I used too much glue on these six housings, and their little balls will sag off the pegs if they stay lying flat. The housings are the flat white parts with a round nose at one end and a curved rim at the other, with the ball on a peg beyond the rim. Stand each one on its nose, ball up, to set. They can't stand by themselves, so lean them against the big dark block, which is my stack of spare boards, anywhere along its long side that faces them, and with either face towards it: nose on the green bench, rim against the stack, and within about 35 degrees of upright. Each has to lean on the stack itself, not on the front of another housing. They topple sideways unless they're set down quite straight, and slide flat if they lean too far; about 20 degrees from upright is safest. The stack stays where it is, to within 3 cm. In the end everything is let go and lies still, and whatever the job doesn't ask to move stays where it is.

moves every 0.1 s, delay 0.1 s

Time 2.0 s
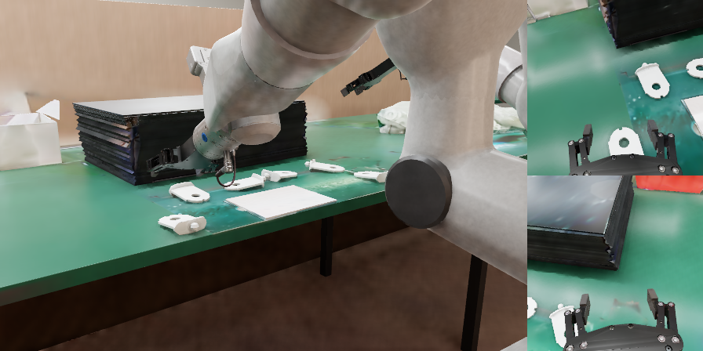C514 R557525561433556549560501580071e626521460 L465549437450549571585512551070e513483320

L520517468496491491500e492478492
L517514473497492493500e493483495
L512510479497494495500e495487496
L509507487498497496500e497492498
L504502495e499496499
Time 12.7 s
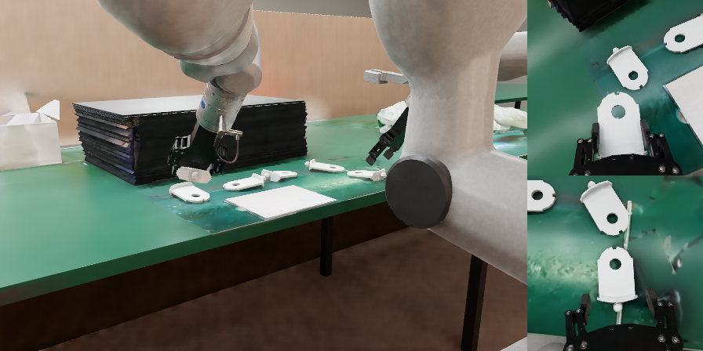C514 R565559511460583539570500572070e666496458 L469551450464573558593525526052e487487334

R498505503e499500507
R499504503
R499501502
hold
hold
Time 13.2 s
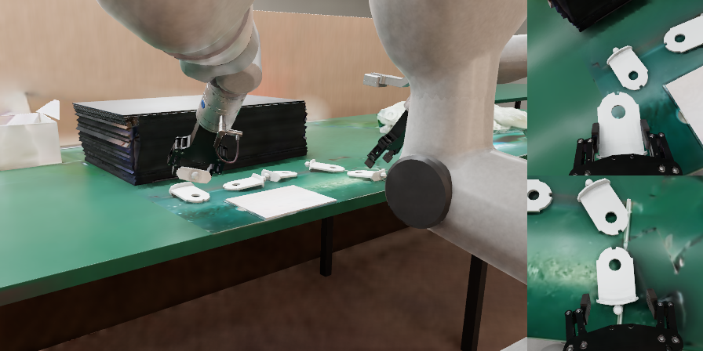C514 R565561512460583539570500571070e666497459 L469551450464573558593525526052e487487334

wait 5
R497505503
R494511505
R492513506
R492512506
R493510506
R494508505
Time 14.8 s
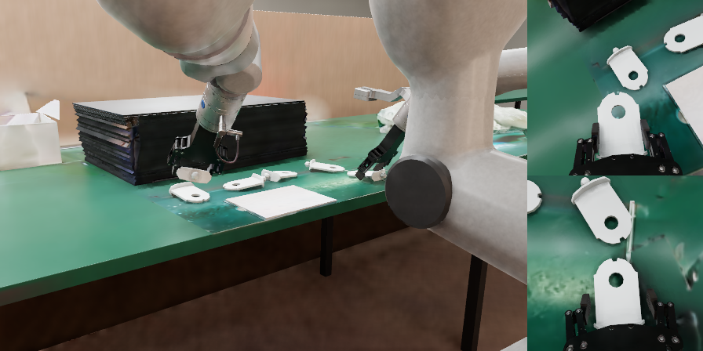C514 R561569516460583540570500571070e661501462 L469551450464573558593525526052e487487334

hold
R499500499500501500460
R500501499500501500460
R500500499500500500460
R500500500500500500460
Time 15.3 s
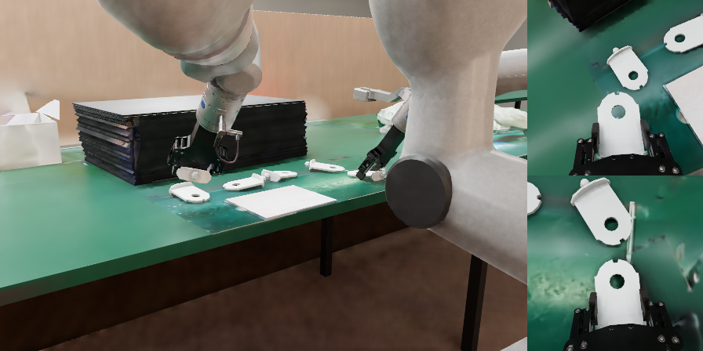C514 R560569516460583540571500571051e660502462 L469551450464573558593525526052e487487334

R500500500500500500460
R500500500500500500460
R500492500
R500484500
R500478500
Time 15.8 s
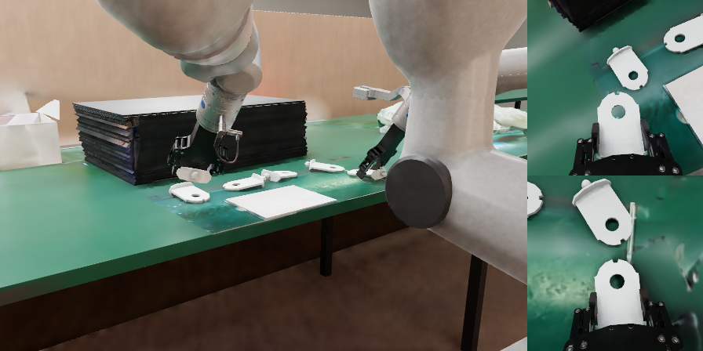C514 R560567516460583540570500571051e661502462 L469551450464573558593525526052e487487334

R500476500
R500484500
R500494501e501498504
Re501498504
hold
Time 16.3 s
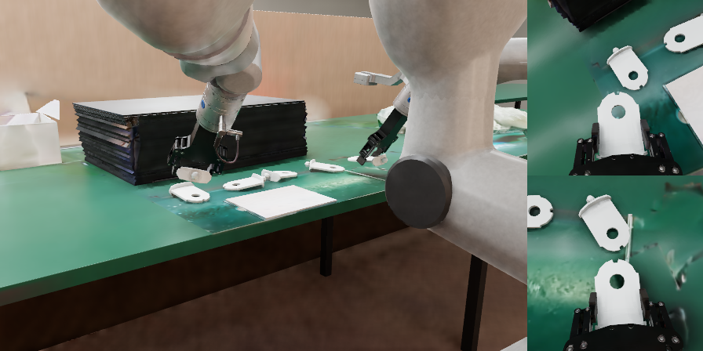C514 R560560516460583540570500571051e661501462 L469551450464573558593525526052e487487334

hold
hold
R496491503502496498490
R492482506503492496490
R486479511506487495490
R484482514508484493490e495489547
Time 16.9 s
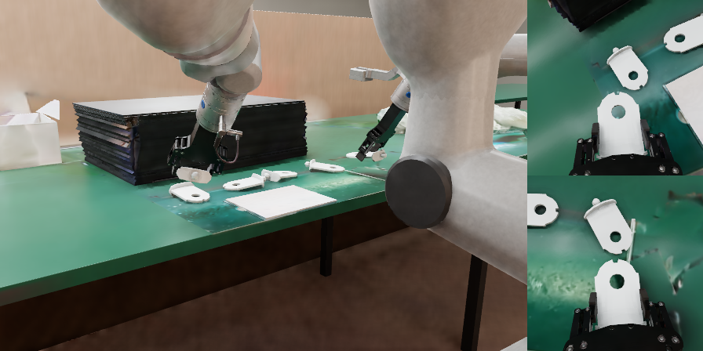C514 R559557517461583539565495576051e660501466 L469551450464573558593525526052e487487334

R485486513508483492490e495482553
R487488516509483492490
R487490514508483493490 L501493508498504502490
R488491513508483492490 L503486516496508504490
R489492513508483492490e490474541 L503483524496513507490
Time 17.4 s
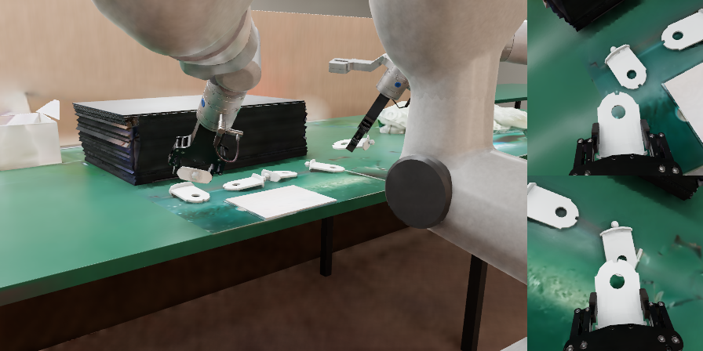C514 R552552522461584537537478590051e657494487 L469551451465574557594527522052e485488336

R488492513508483493490e489471540 L504488526495516508490
R489492516509483492490 L502492524494517509490
R488492515509483492490 L501494524494517509490
R487493514508484493490 L501495523494517509490
R488493514508484493490 L501495523494517509490
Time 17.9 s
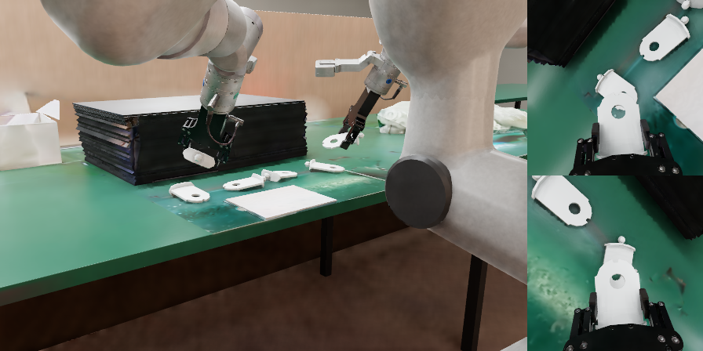C514 R546550526461585535504463593051e651484503 L472547462472576558591541491051e475488347

R488493513508484493490e484477524 L501496523494517509490
R487493514508483493490e483476523 L501496524494517509490
R486492516509483493490 L502496524494516509490e477487533
R486492515509484493490 L502496524494516509490e478486534
R486494512508484493490 L501496524494517510490
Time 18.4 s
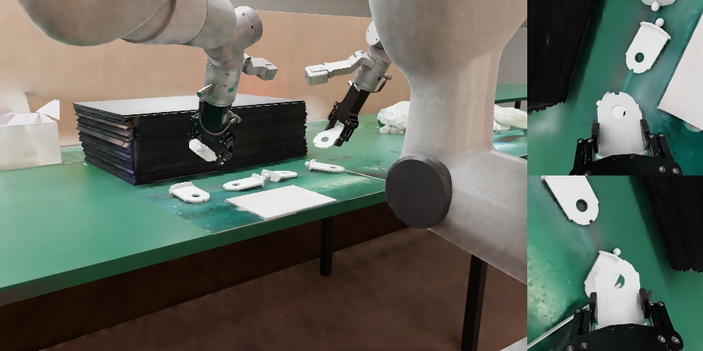C514 R541549531463586535471453584051e643474513 L474547472478580556576550459051e464484361

R486495512507483493490 L502496525494518509490
R486496512507483493490 L502497525494517509490
R486496512508484493490 L501497525494517509490
R486497511508484493490 L503498524494517509490
R486498510507483492490 L502497524494517509490
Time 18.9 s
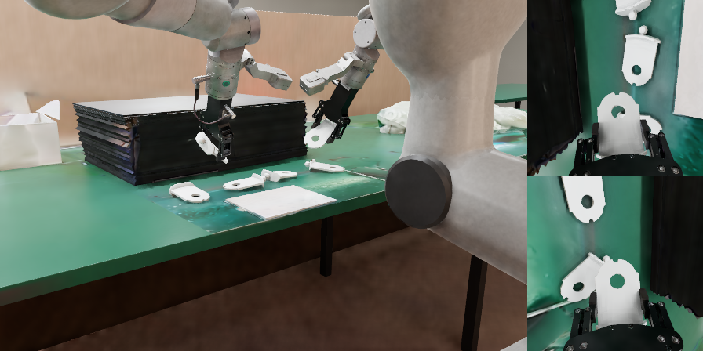C514 R535549536464586535442450564051e635467519 L475547483482583553551553432051e457478377

R487498511507483492490 L502498524494517509490
R487498511508483493490 L501498524494517509490
R488499511508484493490 L502500523493517509490
R488500510507484492490 L502499524494517509490
R487501510507483492490 L502499524494517509490
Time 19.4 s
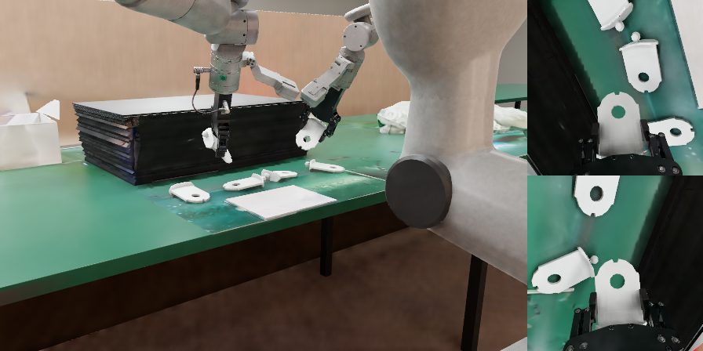C514 R529549541466587535418454534051e626462522 L477548495485587547515549414051e455471395

R488501510507483492490 L501500523494517509490
R489502510507484492490 L501501524494517509490
R488502511507484492490 L501502523493517508490
R489503510507483492490 L501502523493517508490
R489503510507483492490 L499502523494516509490
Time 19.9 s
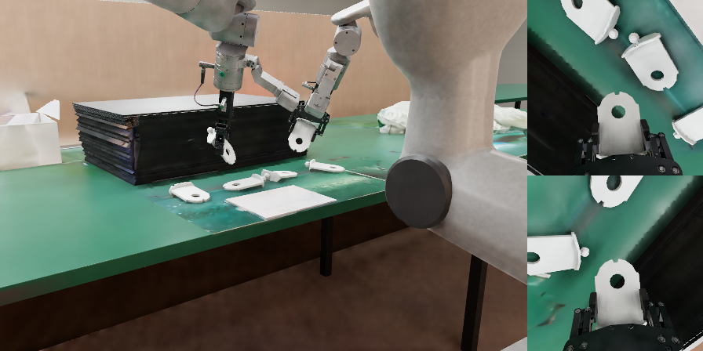C514 R524550545467587536407463504051e619459524 L478549505486590540484538409051e458466409

R490504510507484492490 L499503523494516509490
R489504510508484492490 L500504523494517509490
R490505510508484492490 L498505522494517509490e515499526
R490505509507483493490 L497506519493517509490e516500525
R493503506504490496490e493502500 L499504511496509505490
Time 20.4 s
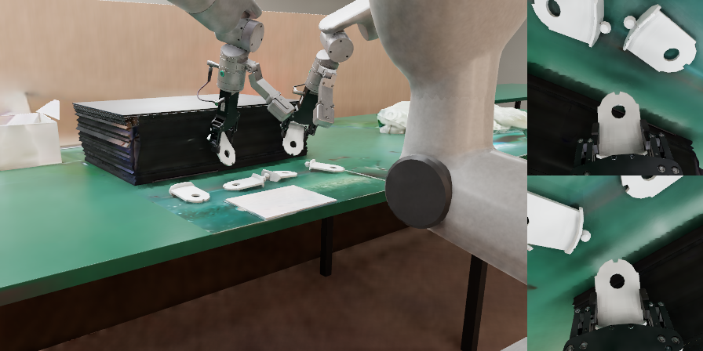C514 R519553550468587537407478472051e611457525 L477552515483592535452523415051e464463422

R495503505504491495490 L499503509496509505490
R495506505505487493490 L497504510495514507490
R496505503504490495490 L499502509497510505490
R495502504505490496490 L499502507496510505490
R495503504506486494490 L498503507494514507490
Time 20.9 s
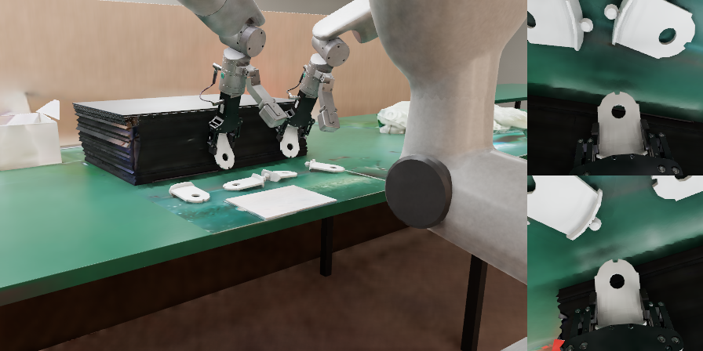C514 R516555553469587539413490451051e606457525 L476555519480593530433509426051e469463430

R497502503504491495490 L500501507497510505490
R497502503503494497490 L499501505498506503490
R497503504503493497490 L498502505498507504490
R498503503502493497490 L499501506498507504490
R497503503501497498490 L499502505499503501490
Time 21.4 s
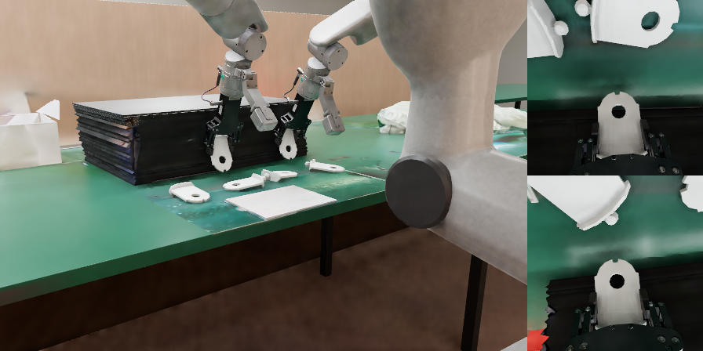C514 R515556554469587539421499439051e603456525 L475556521477593528423500436051e472462433

R497503504 L498502506
R497504503 L498503504
R499503500 L501502502
R500502499
R500502498
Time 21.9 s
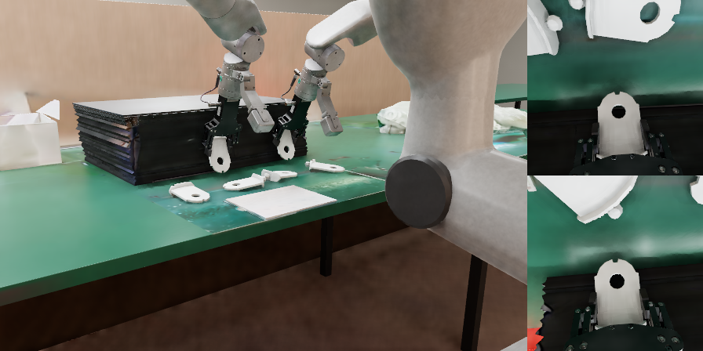C514 R514557556469587539421500438051e601456525 L474557523477593528422500437051e474462435

R500502498
hold
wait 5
R499501502 L498501502
R497502504 L496503504
R497502504 L495504505
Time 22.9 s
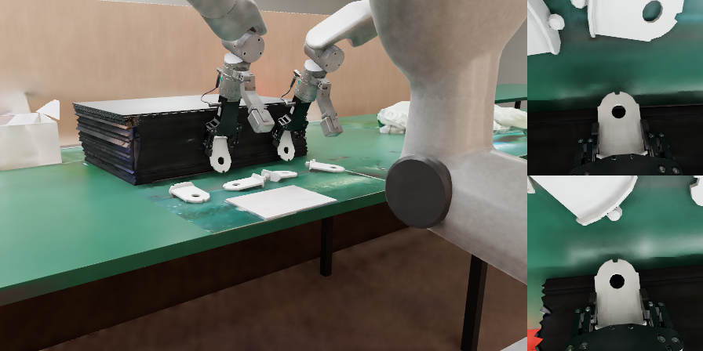C514 R513558556470587539421500438051e601456525 L473557524477593528422500437051e474463435

R497502503500500501490 L496504504
R497502503 L496503503
R497502503 L497503503
R498500502501499500520 L498502502499500500519
R499500501501499500520 L499501500499500500519
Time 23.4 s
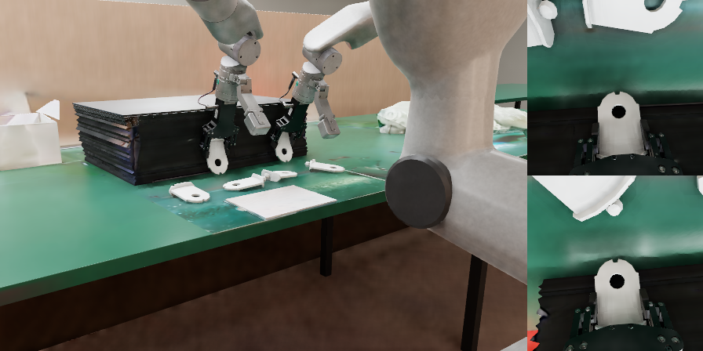C514 R512559558469587539421500438052e600457524 L472559525477593528422500437052e476464437

R500500500500500500518 L499500500500500500518
R500500500500500500505 L500500500500500500505
hold
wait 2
R502496497 L502496497
R504493494 L504493494
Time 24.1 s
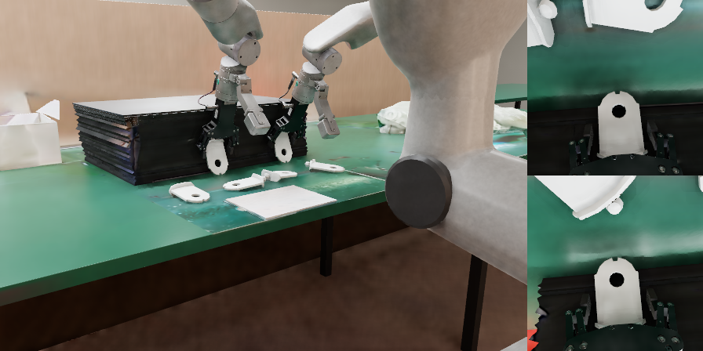C514 R512559557469587539422500438070e601457524 L472559525477594527422499437069e475464436

R508487491 L508487490
R511484488 L511484487e486496486
R514482485 L514482485e484496485
R515481483 L516483483
R514483481498505501500 L513485481499500498500
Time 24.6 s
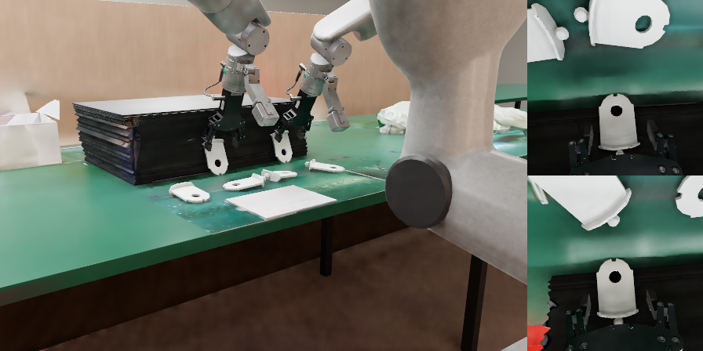C514 R517553551469587539422500438070e606454525 L477553519477594527422499437069e470461432

R512486479496509501500 L508488480498500497500
R505489478494513501500 L500492479496499496500
R500492478492515501500 L495494479495499495500
R495496479491516501500 L490495480495499495500
R495499480491517500500 L488497479495499495500e491488489
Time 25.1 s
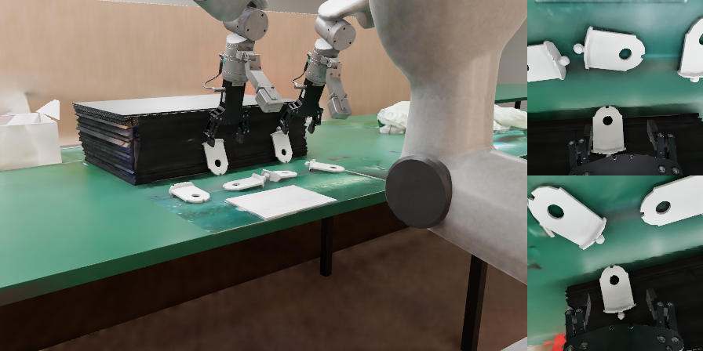C514 R521548539477591535409493459070e608453525 L478549507484597519423500436069e464458425

R493500482492517500500 L485499479495499495500e492488490
R492500482492516501500 L482499480494500496500
R491501482491516501500 L482501481494500496500
R492502483491517500500 L482501482494499495500
R491503483492517500500 L482503481494498495500
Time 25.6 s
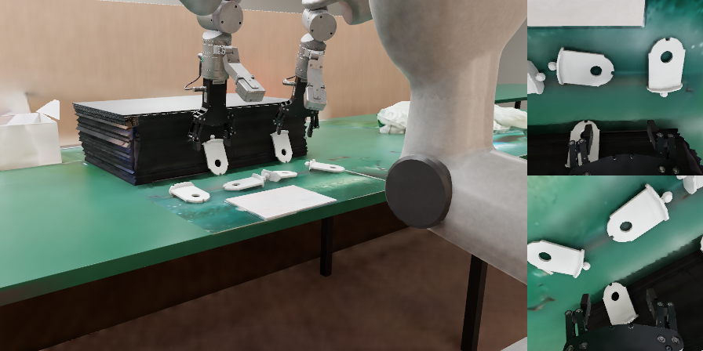C514 R518548531485595528402488487070e602456525 L472549497492599510423500436069e461455420

R490503483492517500500 L481503482495498495500
R491504483491517500500e483499497 L482505482494499495500
R491505484491517501500e484497497 L483507482494499495500
R489503488493516501500 L486508484494499495500
R489504486492517501500 L488508486494499495500e502499504
